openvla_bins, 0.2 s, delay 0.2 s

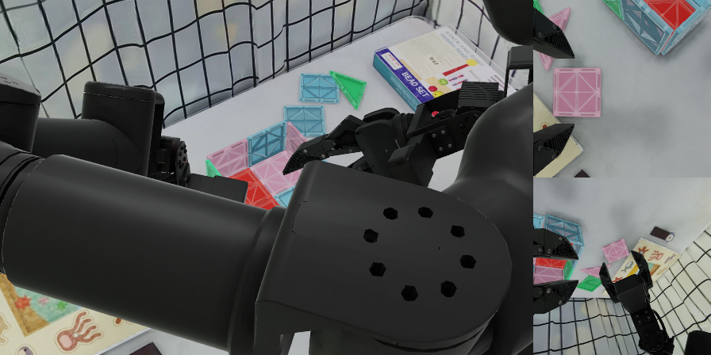R 40 -5 891, -81 32 49, -49 -84 -25, 29. L -148 120 990, 1 63 78, -18 76 -62, 87. Camera 872, 0 -64 -77

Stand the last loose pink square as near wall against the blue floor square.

128 128 128 128 128 128 70 128 130 130 128 128 128 207
